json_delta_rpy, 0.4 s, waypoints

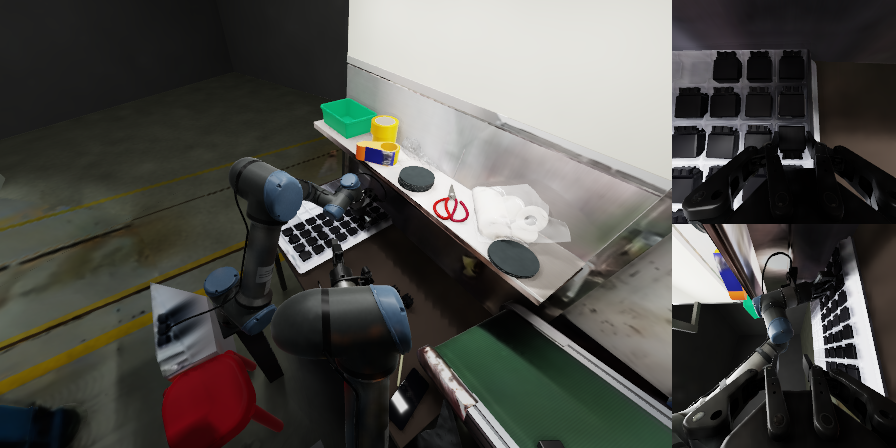R 389 195 256, 39 92 0, 0 0 -100, 40. L 670 377 66, 33 1 -94, 5 -100 1, 43. Camera 74 -312 972, 37 59 -71, 85 -53 0

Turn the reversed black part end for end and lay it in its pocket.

{"right": {"position": {"x": 0.0, "y": 0.0, "z": -0.1}, "rotation": {"roll": -0.1, "pitch": 0.1, "yaw": 0.0}}, "left": {"position": {"x": 1.2, "y": 0.4, "z": 30.7}, "rotation": {"roll": 0.4, "pitch": -0.4, "yaw": 0.0}, "grip": 0.03}}
